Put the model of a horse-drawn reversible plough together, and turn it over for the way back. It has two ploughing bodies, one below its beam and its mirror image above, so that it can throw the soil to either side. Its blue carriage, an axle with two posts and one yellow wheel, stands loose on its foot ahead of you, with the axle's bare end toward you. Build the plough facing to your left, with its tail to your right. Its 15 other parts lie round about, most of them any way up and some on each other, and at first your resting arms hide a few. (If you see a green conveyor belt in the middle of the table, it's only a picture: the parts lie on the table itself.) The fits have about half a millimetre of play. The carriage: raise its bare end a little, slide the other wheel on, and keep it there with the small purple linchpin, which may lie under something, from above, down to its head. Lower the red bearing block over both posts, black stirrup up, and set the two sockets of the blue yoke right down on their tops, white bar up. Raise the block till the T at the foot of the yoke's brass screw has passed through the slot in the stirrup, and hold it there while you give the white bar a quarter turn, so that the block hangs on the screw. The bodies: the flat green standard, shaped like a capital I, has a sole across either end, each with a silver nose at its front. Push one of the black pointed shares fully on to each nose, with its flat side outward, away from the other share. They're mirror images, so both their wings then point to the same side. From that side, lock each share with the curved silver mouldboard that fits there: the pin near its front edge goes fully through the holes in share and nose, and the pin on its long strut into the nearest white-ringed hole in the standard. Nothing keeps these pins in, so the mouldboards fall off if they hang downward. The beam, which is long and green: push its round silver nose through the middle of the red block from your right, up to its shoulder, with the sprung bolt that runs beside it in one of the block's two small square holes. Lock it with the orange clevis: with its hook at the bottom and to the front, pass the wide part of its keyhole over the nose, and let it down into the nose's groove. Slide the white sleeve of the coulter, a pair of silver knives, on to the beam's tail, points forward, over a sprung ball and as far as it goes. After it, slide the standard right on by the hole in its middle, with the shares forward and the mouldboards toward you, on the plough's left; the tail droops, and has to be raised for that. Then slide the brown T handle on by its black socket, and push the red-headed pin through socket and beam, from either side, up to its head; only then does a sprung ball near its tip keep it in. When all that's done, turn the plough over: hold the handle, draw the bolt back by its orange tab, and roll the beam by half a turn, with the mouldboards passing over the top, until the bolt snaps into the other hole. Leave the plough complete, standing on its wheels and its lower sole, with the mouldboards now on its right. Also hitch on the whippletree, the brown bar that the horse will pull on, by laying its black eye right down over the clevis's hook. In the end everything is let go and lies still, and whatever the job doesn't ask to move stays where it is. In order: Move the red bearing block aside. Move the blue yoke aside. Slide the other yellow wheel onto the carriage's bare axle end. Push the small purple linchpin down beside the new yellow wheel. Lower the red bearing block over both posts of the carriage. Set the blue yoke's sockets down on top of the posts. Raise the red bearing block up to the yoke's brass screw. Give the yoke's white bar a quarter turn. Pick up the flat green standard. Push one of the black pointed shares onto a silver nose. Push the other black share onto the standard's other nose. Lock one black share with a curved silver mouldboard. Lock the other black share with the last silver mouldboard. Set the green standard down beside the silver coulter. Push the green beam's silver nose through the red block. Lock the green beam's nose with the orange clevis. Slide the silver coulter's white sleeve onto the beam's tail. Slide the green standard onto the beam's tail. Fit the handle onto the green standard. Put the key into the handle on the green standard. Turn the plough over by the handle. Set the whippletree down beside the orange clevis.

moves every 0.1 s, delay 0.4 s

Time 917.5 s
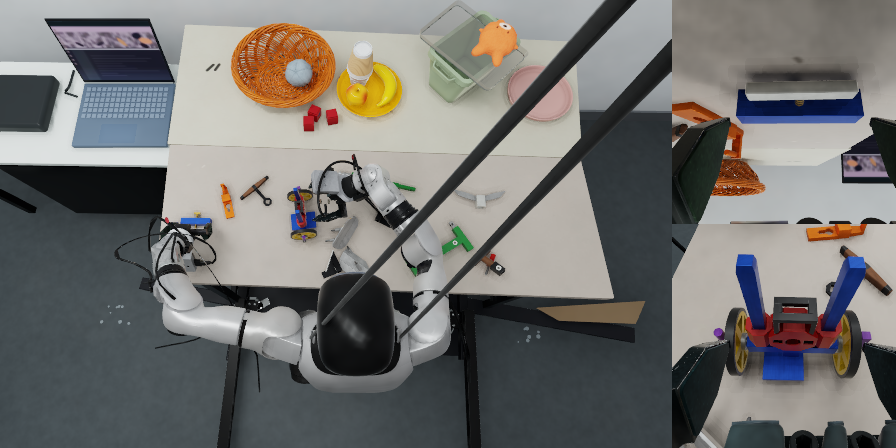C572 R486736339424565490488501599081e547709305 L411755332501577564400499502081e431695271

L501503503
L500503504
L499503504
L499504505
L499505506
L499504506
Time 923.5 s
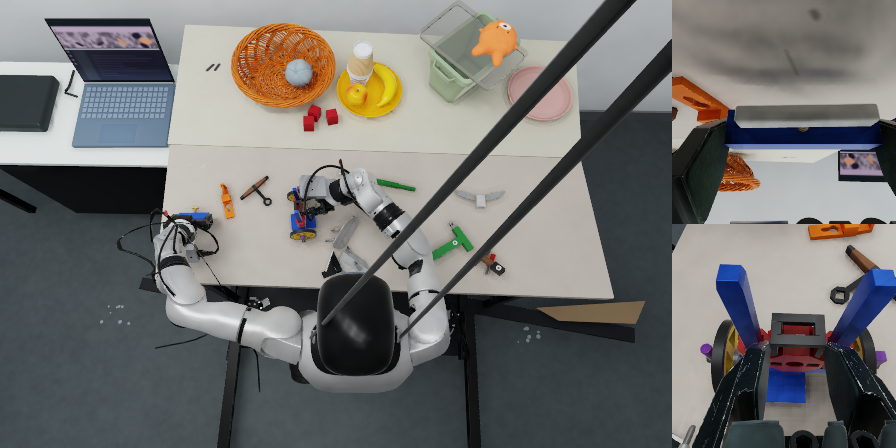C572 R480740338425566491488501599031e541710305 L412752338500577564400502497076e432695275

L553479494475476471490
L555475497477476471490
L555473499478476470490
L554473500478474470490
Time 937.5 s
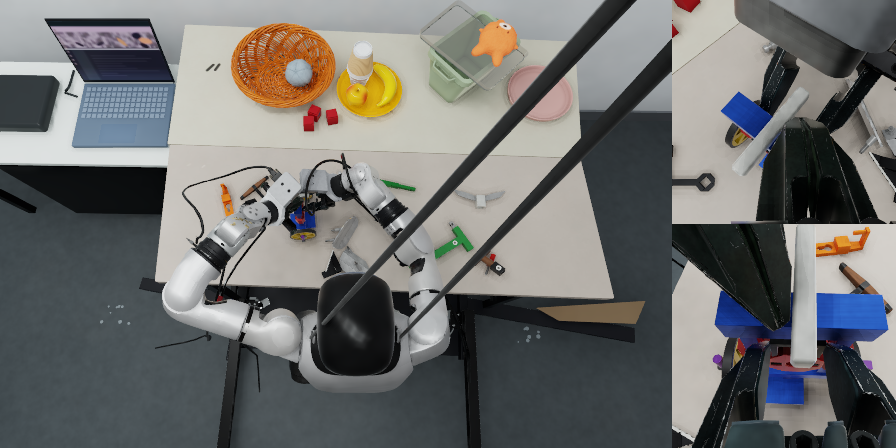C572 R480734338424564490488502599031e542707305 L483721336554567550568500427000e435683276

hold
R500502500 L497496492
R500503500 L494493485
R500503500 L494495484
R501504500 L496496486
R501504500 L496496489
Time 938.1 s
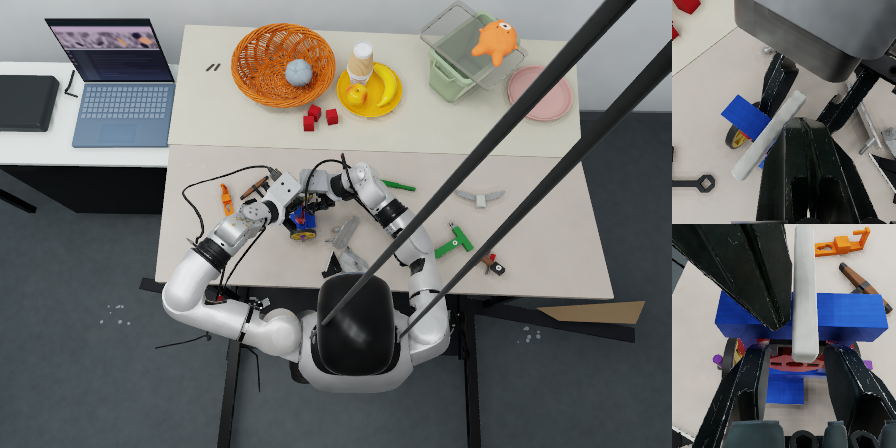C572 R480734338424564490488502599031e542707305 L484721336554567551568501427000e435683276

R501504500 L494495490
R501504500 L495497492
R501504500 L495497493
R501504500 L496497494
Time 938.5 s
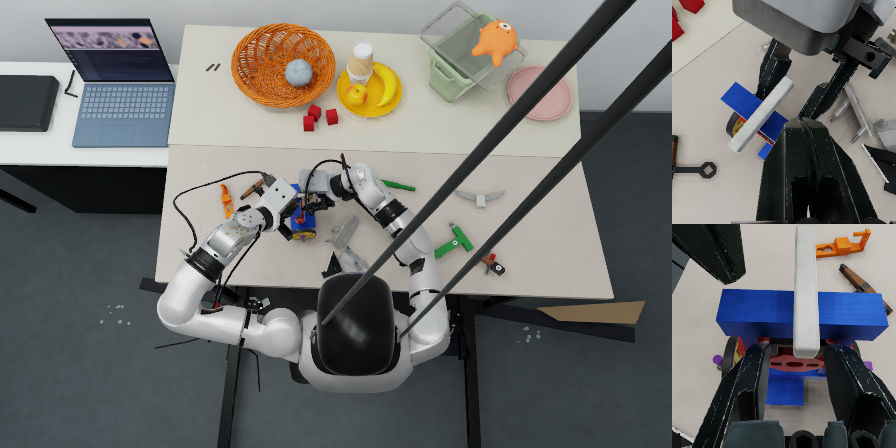C572 R480734338424564490488501599031e542708305 L481718332554566552569501427000e434683271

R501503500 L495497494
R500503500 L495498494
R501503500 L496500496
R501502500 L498502498
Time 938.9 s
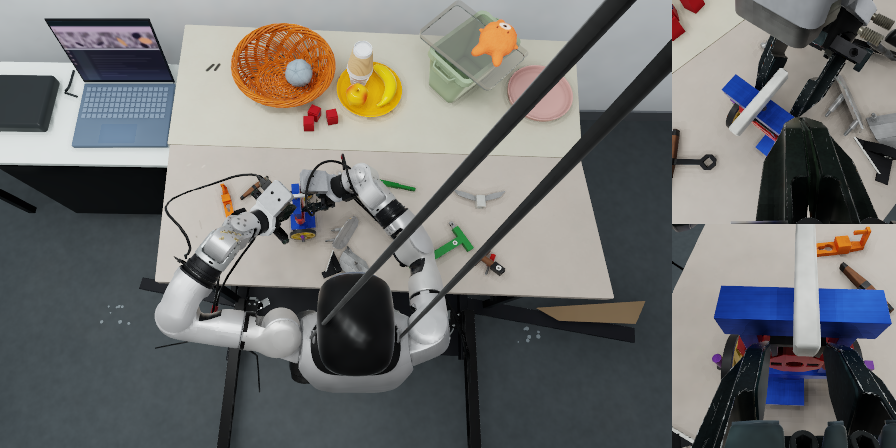C572 R480734338424564490488502599031e542708305 L480716330555566552568500427000e433683269

R501502500 L499502499
R501502500 L499502499
R501502500 L499502499
R501502500 L499503499
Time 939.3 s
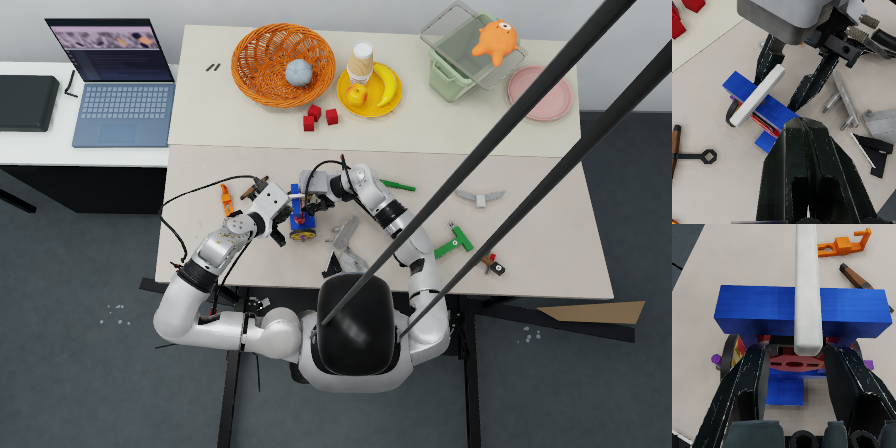C572 R479734338424564490488501599031e542708305 L479714328555566552568500427000e433684267

L499502500
L499502500
hold
hold
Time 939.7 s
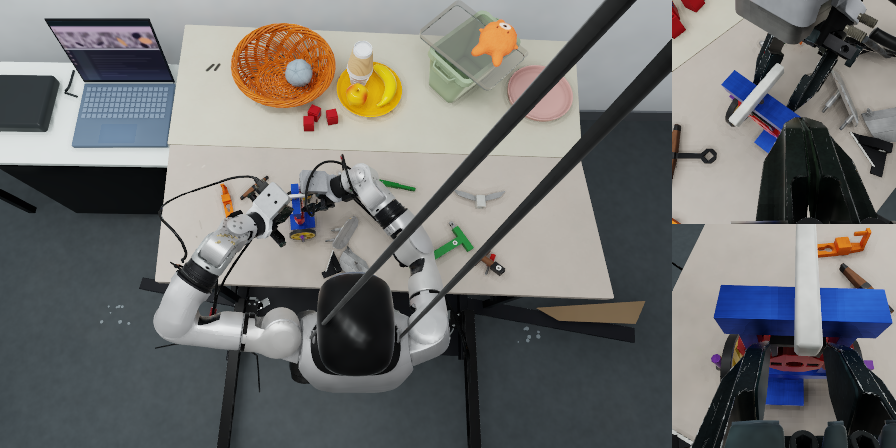C572 R479734338424564490488501599031e542708305 L479714328555566551568500427000e433684267

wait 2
R501501500500500500514
R501501500500500500506
hold
R498494501
R498493501
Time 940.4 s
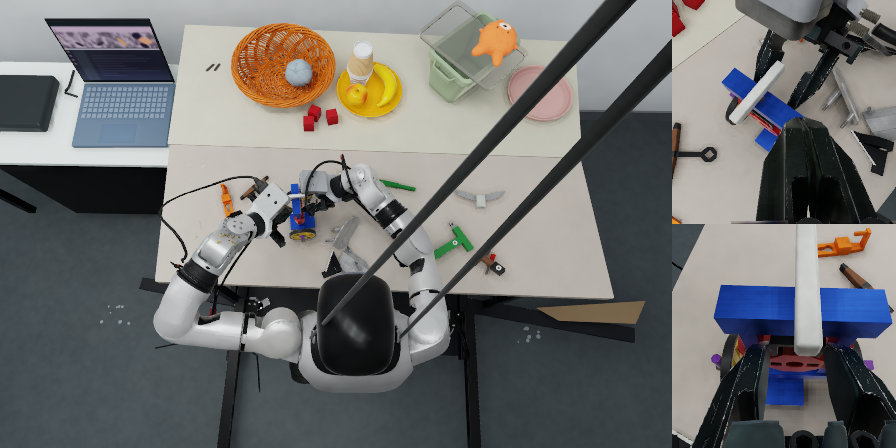C572 R479734338424564490488501599031e542708305 L478714328554567551568500427000e433684267

R498494501
R498495501
R500495500
R502496500
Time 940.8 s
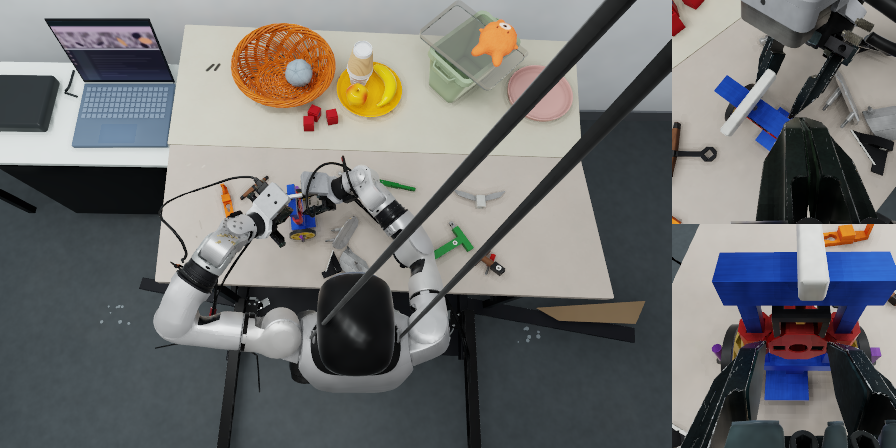C572 R480737338425565490489503599037e542709305 L478714327554567551568500427000e433684267

R509492500
R514488501
R517485501
R516485500
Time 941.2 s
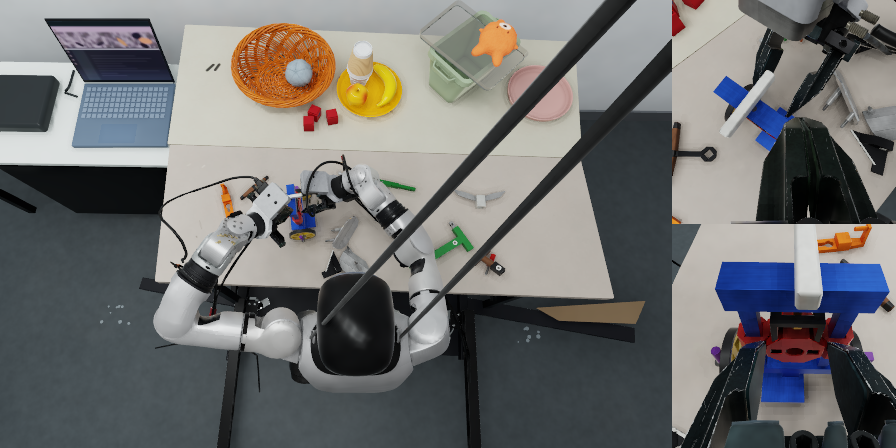C572 R480735338424564491488501599037e542708305 L478714327554567551568500427000e433684267

R510490499
R504495499
R500498498
hold
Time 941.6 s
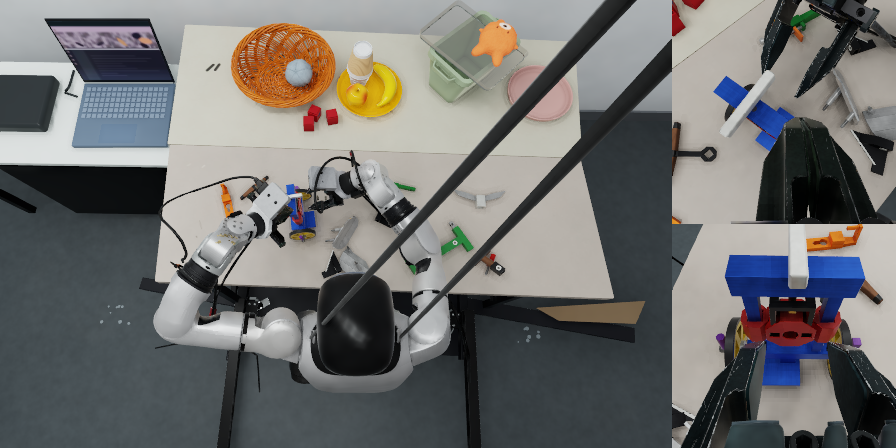C572 R485731339424565491489500599037e546707306 L478714327554567551568500427000e433684267

hold
R511508485499509502540
R523516471500518505540
R529520459501523506532
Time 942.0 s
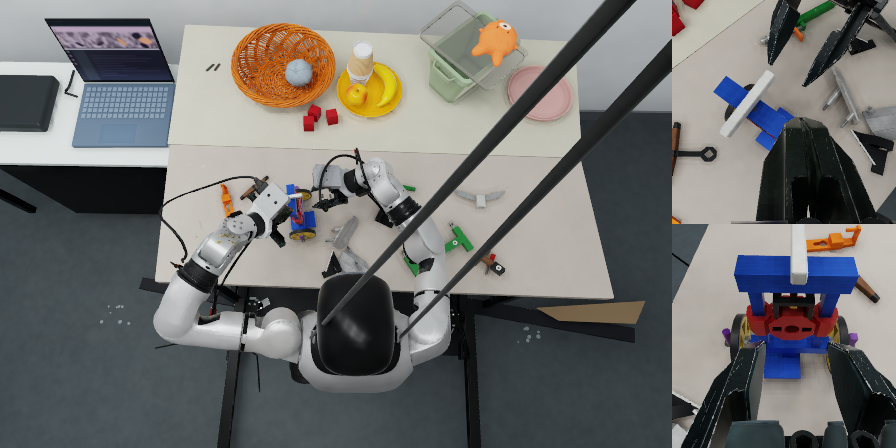C572 R487729339424564491488500599037e548707305 L478714327554567551568500427000e433684267

R524515455503522507513
R525513458504523507500
R529514460504524507500
R530514461504524507500
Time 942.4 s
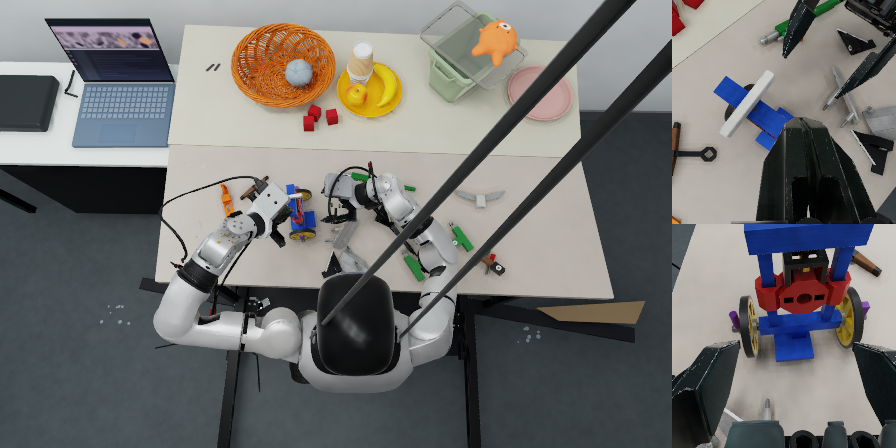C572 R492734336422563498500502600068e556713302 L478714327554567551568500427000e433684267

R530515462505524507500
R530515462505524507500
R529514464506524507500
R517505478506515504500
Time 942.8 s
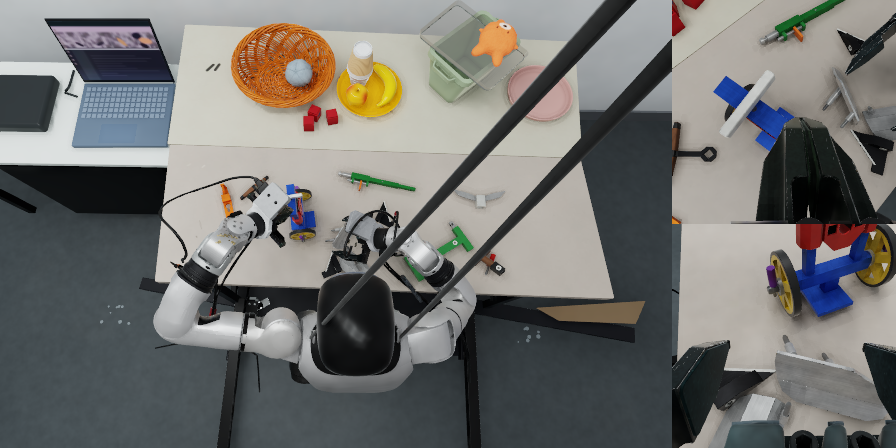C572 R502742321421557521528503596081e569729283 L478714327554567551568500427000e433684267

R505496493506506502500
R498495499504500501500
R498501496
R499502495
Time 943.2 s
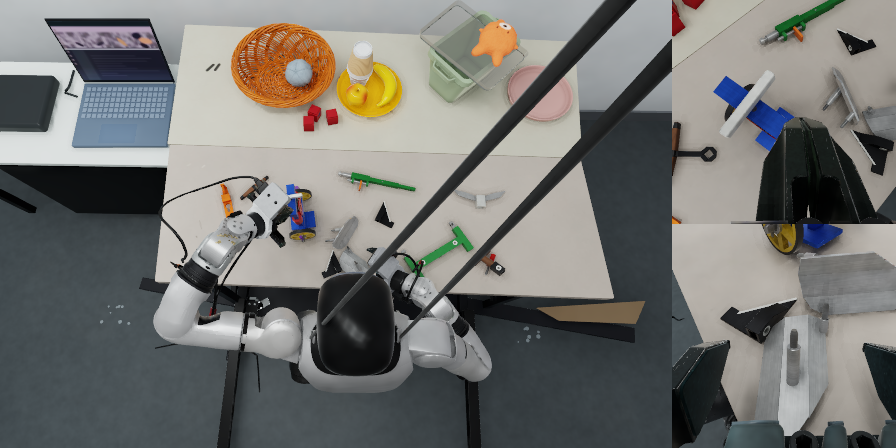C572 R516751305428551547558507581081e575732249 L478714327554567551568500427000e433684267

R499505494
R499504494
R498502496
R499500498
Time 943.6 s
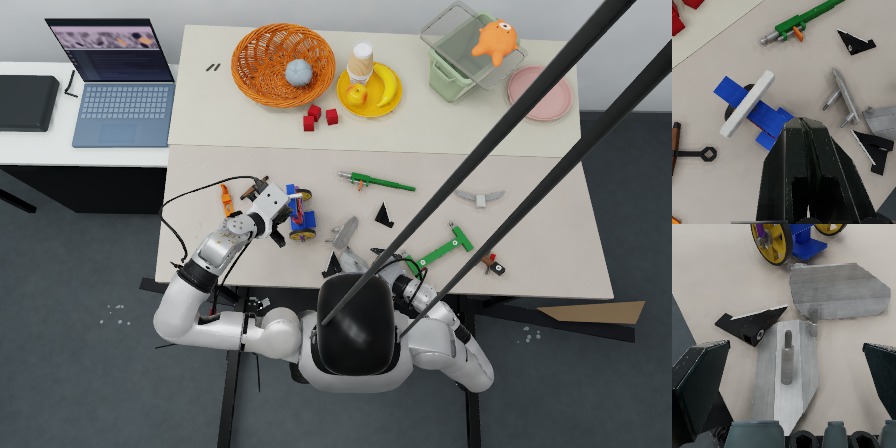C572 R517749306429547553560502580081e575731244 L478714327554567551568500427000e433684267

hold
hold
hold
R499502500500500500460
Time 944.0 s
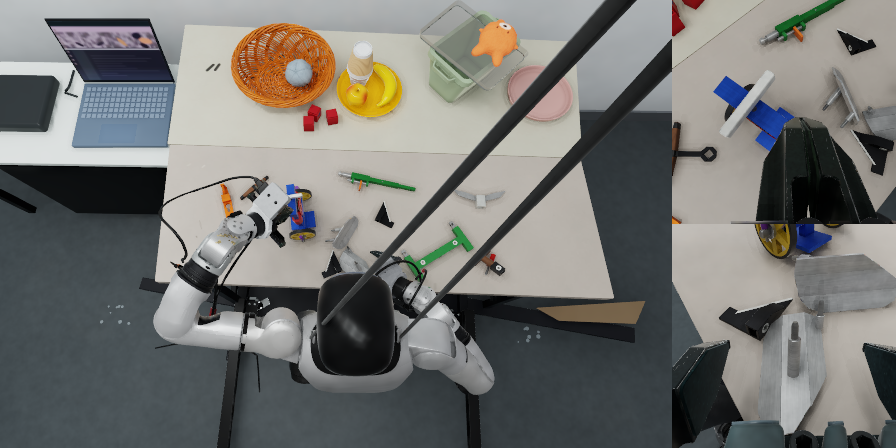C572 R516750304429548552560503580081e575730243 L478714327554567551568500427000e433684267

R498504501500500500460
R498506502500500499460
R498506503500500499476
R497506503501500500488
R497507503
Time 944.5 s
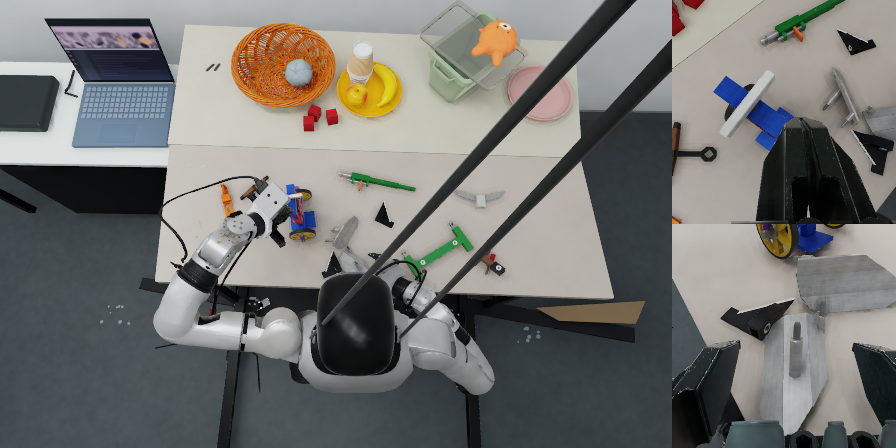C572 R516750304429548551560504580059e575730243 L478714327554567551568500427000e433684267

R496508504
R497506504e501501507
R497506504e502501507
R497507503
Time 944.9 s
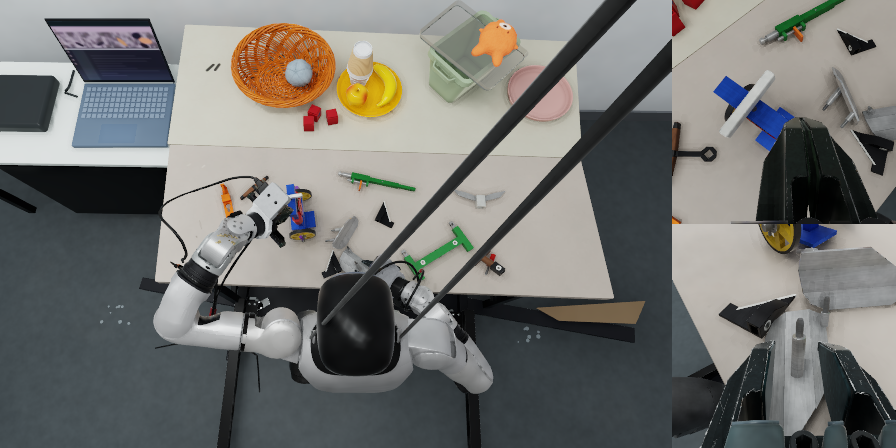C572 R515752305429548551560503580026e574731244 L478714327554567551568500427000e433684267

R495507503
R496506503
R497506503
R497507503
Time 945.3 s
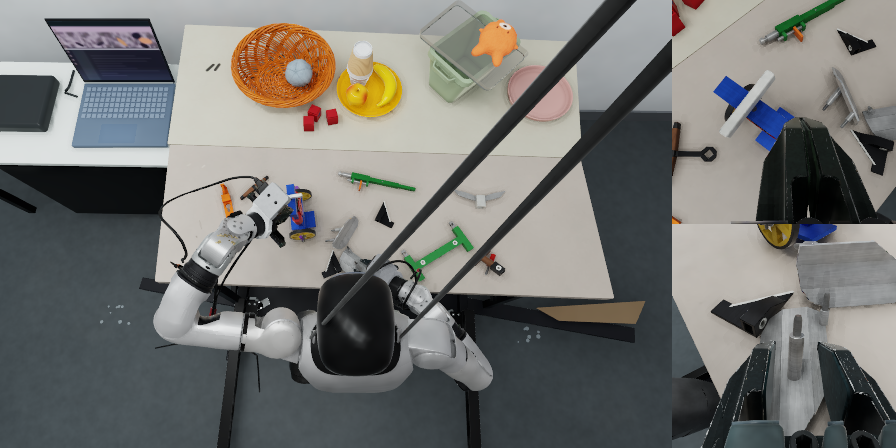C572 R515754306429548552560502580025e574731245 L478714327554567551568500427000e433684267

R496507504
R497505504
R498503503500500500475
R499501502500500500475
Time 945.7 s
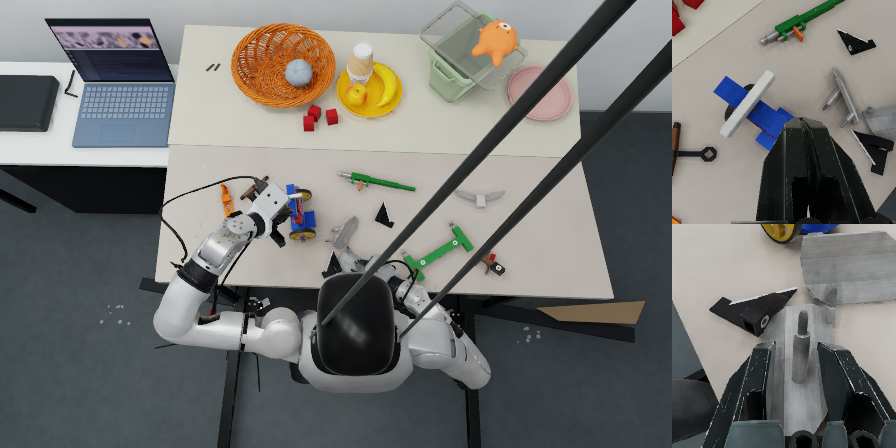C572 R513757306429548551560503580025e574732246 L478714327554567551568500427000e433684267

R499500502500500500488
R499500501500500500492
R499500501500500500492
R499500501500500500492
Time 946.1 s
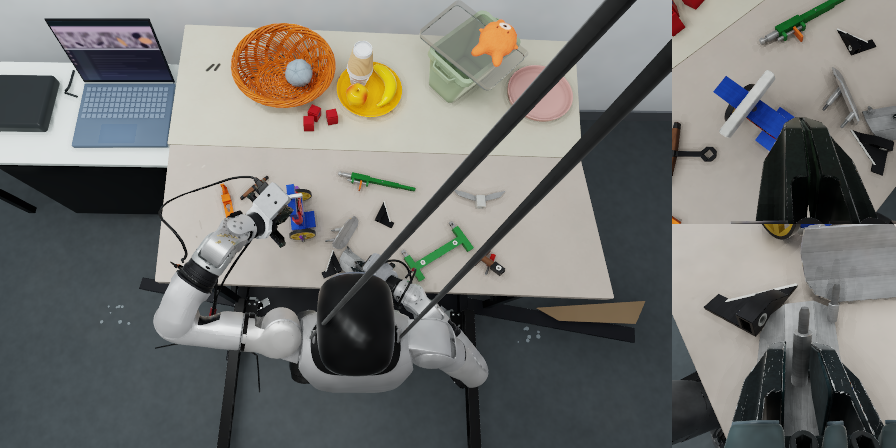C572 R512758307429548551560503580013e573733246 L478714327554567551568500427000e433684267

hold
hold
hold
hold
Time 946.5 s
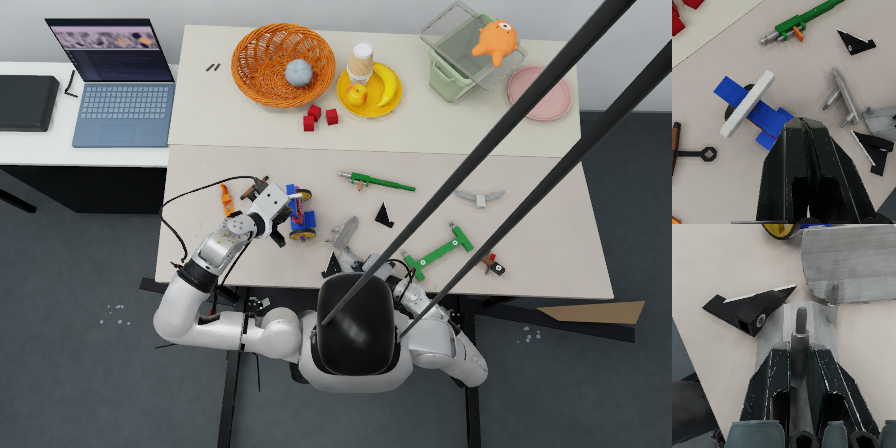C572 R512758307429548551560503580009e573733247 L478714327554567551568500427000e433684267

R503485502
R506471504500502499492
R517470513500505499492
R526479520499507498492
R534488525498509497492
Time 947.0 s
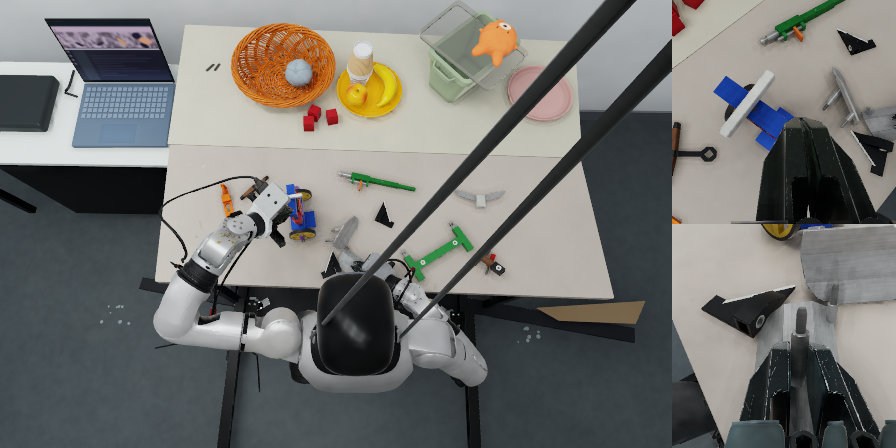C572 R512758307429549551560503580009e573733247 L478714327554567551568500427000e433684267

R526491519499506498492
R527495519499507498492
R531498522499508499492
R536497527499510499492e510491508
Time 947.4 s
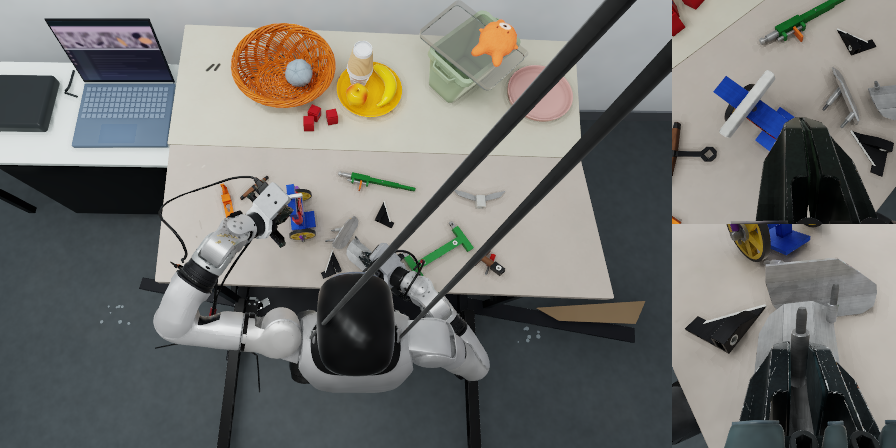C572 R517751311432550554564502577009e574733250 L478714327554567551568500427000e433684267

R528497521500508499492e509492507
R528497521501508500492
R532498523502510501492
R539498527502511501492
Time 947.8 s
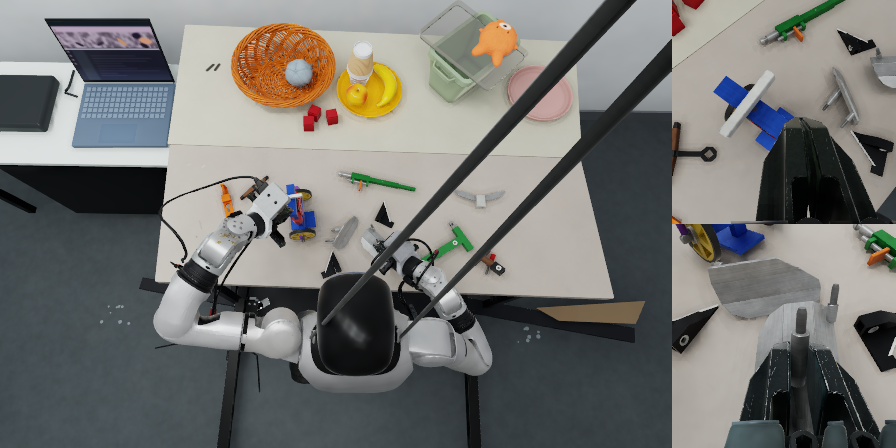C572 R527749319439553559571502571009e576732253 L478714327554567551568500427000e433684267

R530496521502509501492
R530498521503509501492
R529500520503509501492
R531502521504509501492
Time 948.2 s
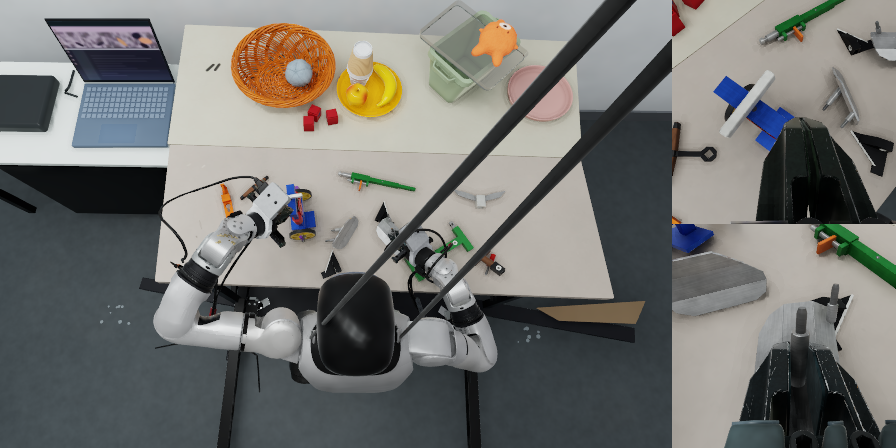C572 R537750326445553565577503563009e578730254 L478714327554567551568500427000e433684267

R528501518504508501492
R523499515504506501492
R518500512503505500492
R514502509503504500492
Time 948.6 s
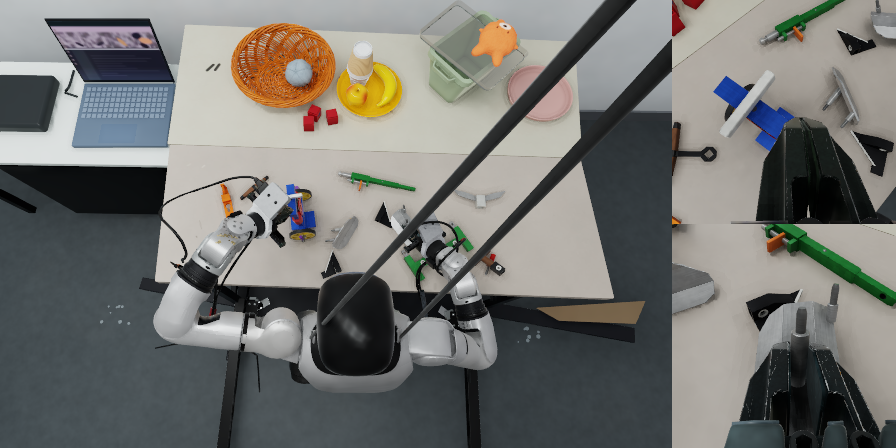C572 R546751332451552570583505555009e578730256 L478714327554567551568500427000e433684267

R511502507503503500492
R509502506503502500492
R508502506
R508502506502502500492
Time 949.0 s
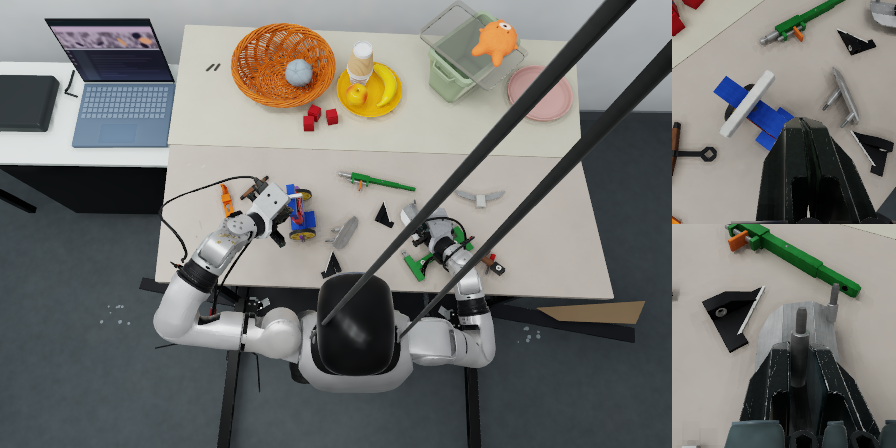C572 R552753336455550574587505550009e577731257 L478714327554567551568500427000e433684267

R507502506
R506500505
R505497504
R503496503
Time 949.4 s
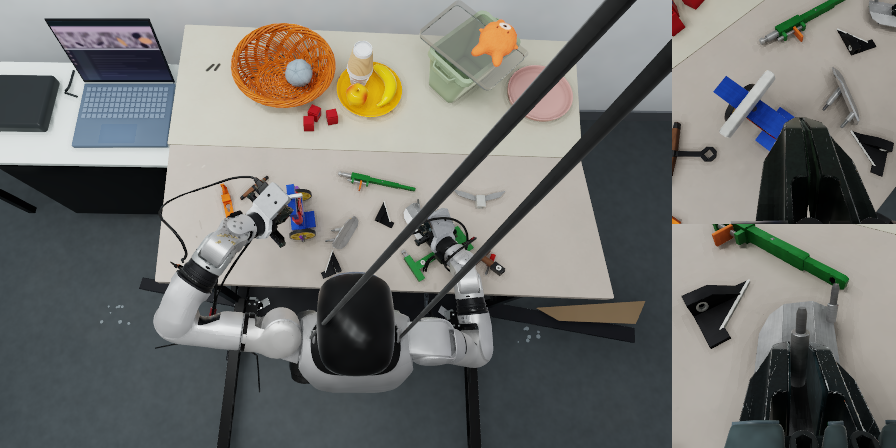C572 R554755337456549575588505548009e577732257 L478714327554567551568500427000e433684267

R503495503
R503495503
R503495503
R503495502
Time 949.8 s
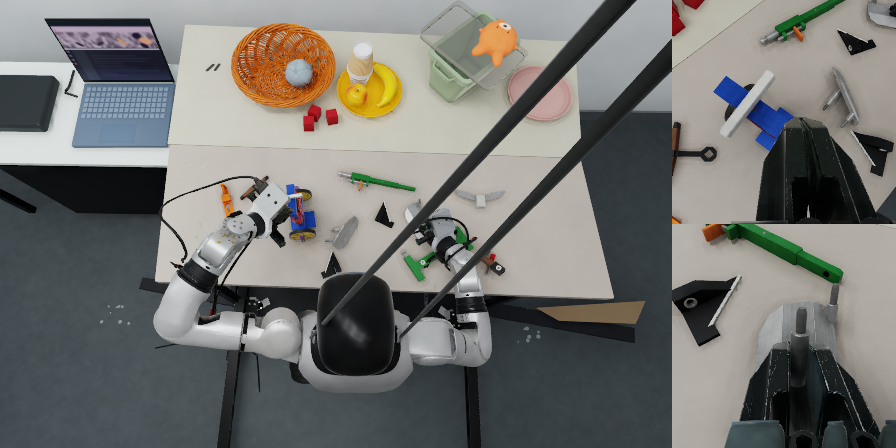C572 R555757338457549576588505547009e576732257 L478714327554567551568500427000e433684267

R503496502
R502498501
hold
hold
hold
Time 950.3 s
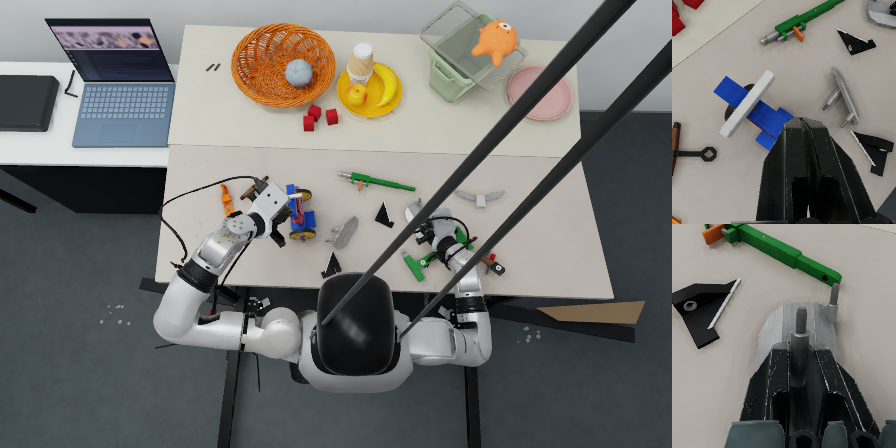C572 R555756338457548576588505547009e576732257 L478714327554567551568500427000e433684267

hold
R501502500
R501505499
R501507499
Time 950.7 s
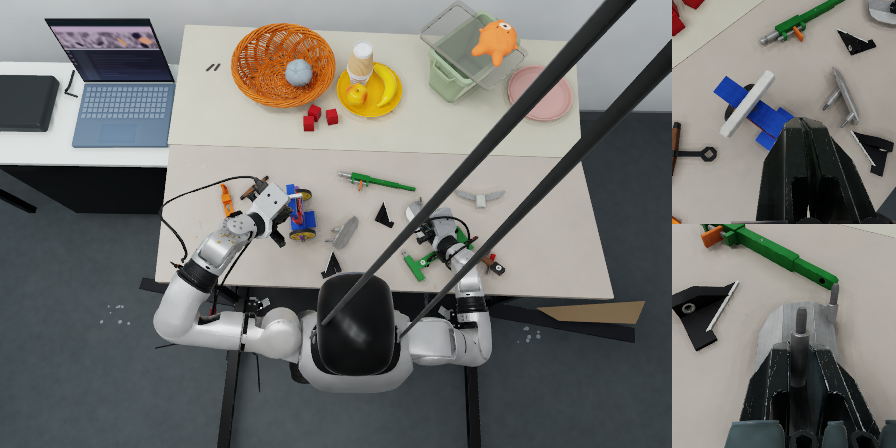C572 R555756339457548577588504547009e576732257 L478714327554567551568500427000e433684267

R499508498
R498508498
R498506498
R498505498
R497503498
R497503498
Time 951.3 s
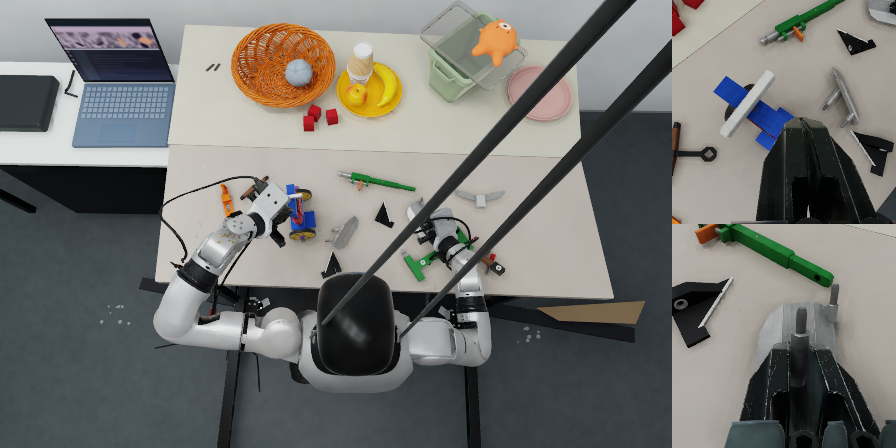C572 R556757339458547577588503547009e576732257 L478714327554567551568500427000e433684267

R497503498
R498502498
R499502499
hold
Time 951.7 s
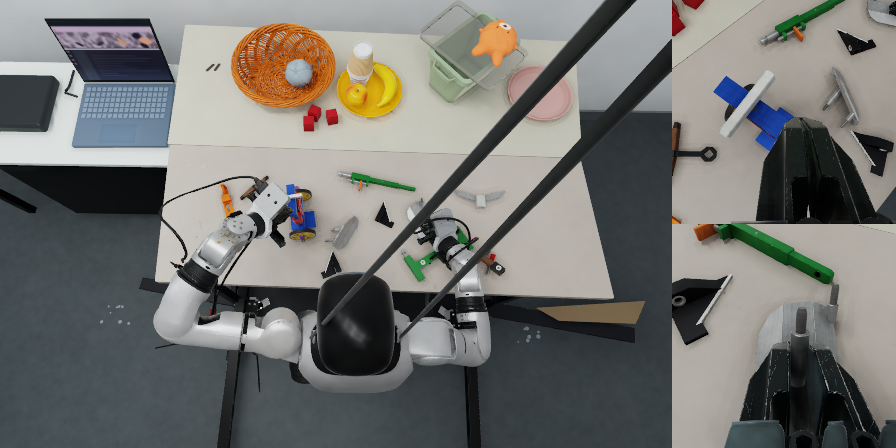C572 R557758339458548577588503547009e576732257 L478714327554567551568500427000e433684267

hold
hold
hold
R500500500500499500517
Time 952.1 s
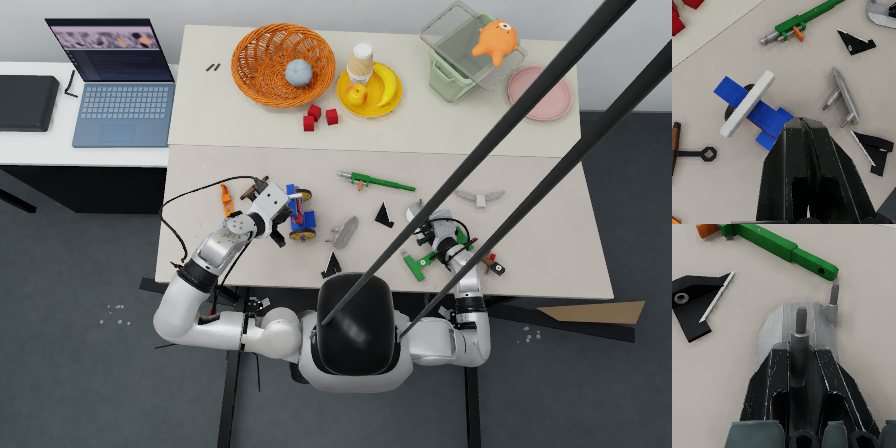C572 R556758338457548577588504547009e576732257 L478714327554567551568500427000e433684267

R500500500500499500517
R500500500500499500513
hold
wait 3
R501498499
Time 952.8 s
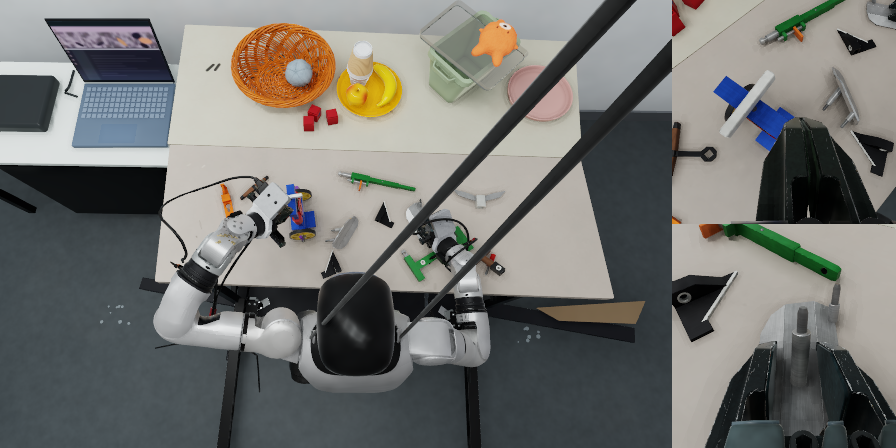C572 R556758338456548576588504548024e576732257 L478714327554567551568500427000e433684267

R501496498
R503489495
R506483491
R507478489
R506477489
R504484493
R502491497
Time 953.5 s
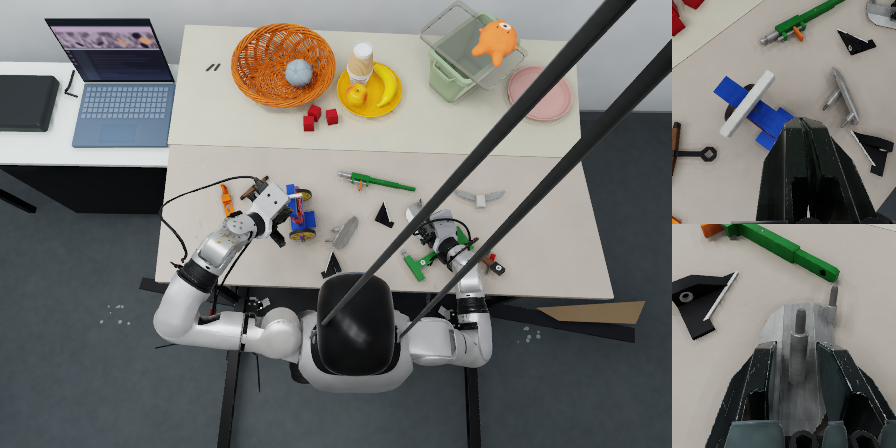C572 R556757337456548576588503548024e577731256 L478714327554567551568500427000e433684267

R501497499
hold
hold
hold
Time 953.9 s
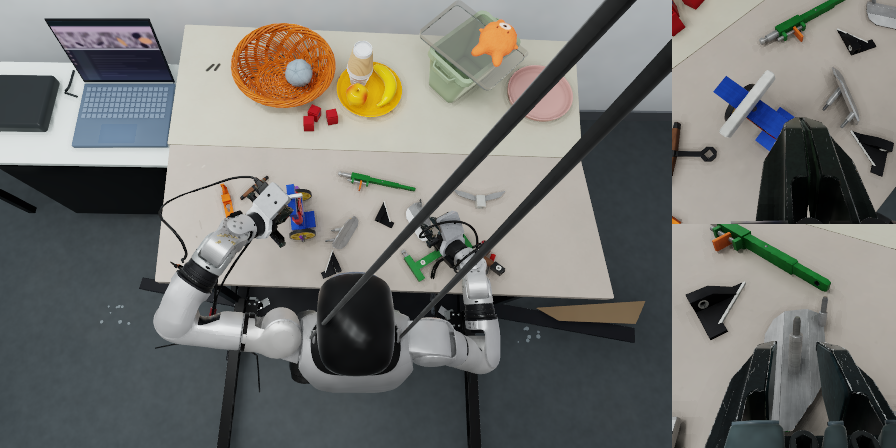C572 R558751334456548576588503548024e579729253 L478714327554567551568500427000e433684267

hold
hold
hold
hold
R490479495503489493540
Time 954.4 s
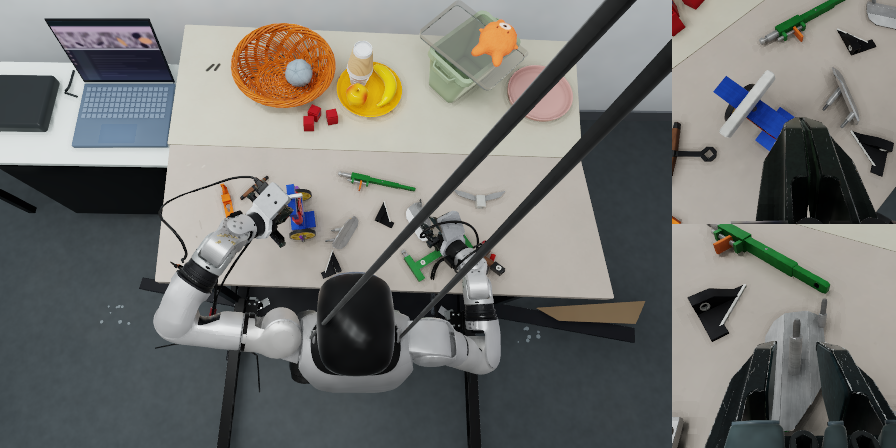C572 R558750334456548576588504548024e579729253 L478714327554567551568500427000e433684267

R481458491506476487540
R473455487509467482540
R471464487510465483526
R471478487511465482513
R472489487510465481500
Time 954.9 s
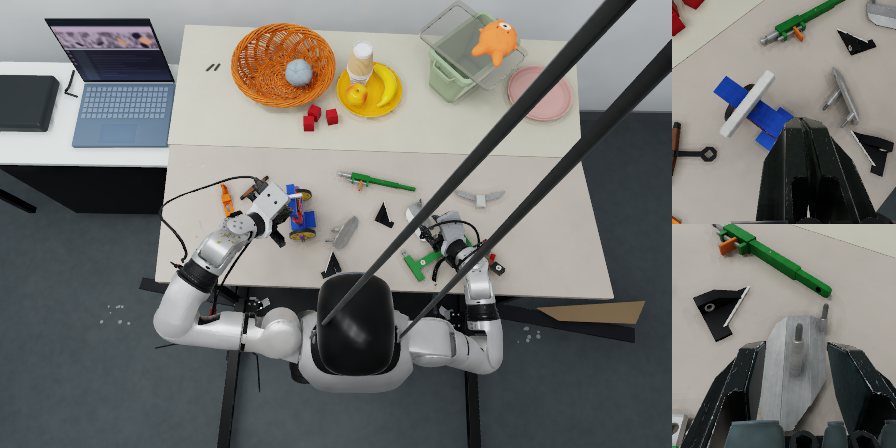C572 R557746333453549574584498554046e581727254 L478714327554567551568500427000e433684267

R472500486509465480500
R474507487509465480500
R475512486509465480500
R475516486509464480500
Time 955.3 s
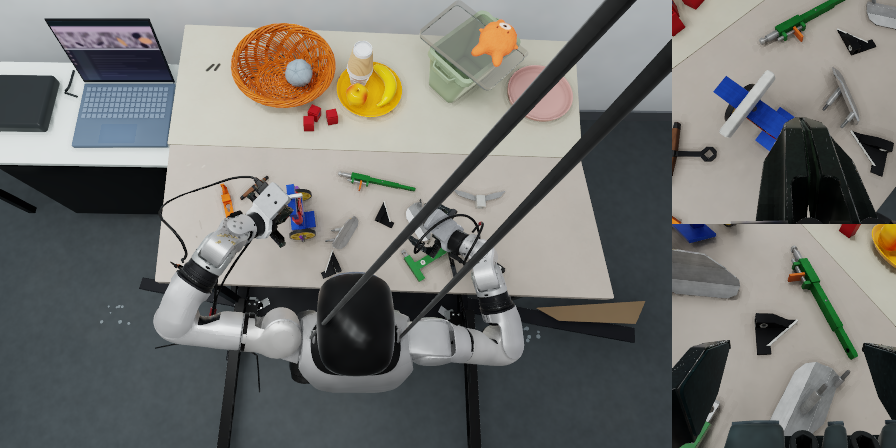C572 R547734329436553556552475582081e587717259 L478714327554567551568500427000e433684267

R476518486508464479500
R476519486508465479500
R476519485508465479500
R476519485508465479500
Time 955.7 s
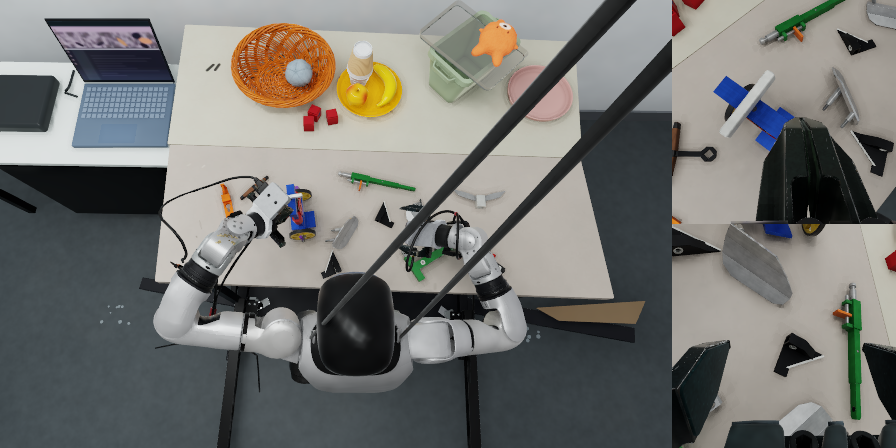C572 R538734325430561537512459590081e587714265 L478714327554567551568500427000e433684267

R477519486508465479500
R478519486508465479500
R478519487509465479500e478491535
R478518487509465479500e474487535
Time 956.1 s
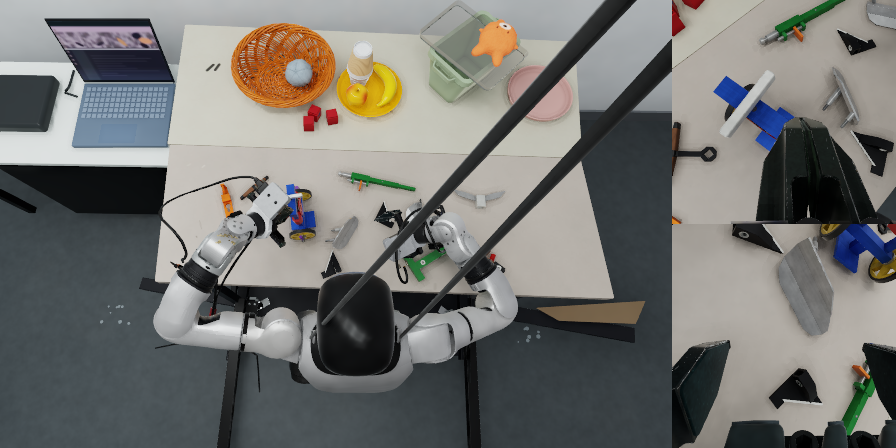C572 R527738319436576513457451575081e583714278 L478714327554567551568500427000e433684267

R479519486509465478500
R477519486508465478500
R478517489509465478500
R479516491510466478500e455482528
